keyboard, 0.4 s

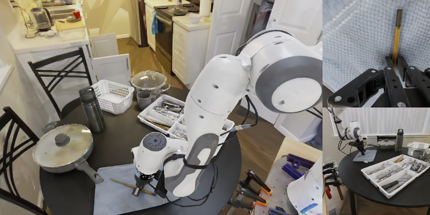R -100 761 389, -22 97 7, -34 -1 -94, 15. Camera 785, -1 63 77, 100 1 0

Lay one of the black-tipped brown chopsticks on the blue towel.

> s1 x1
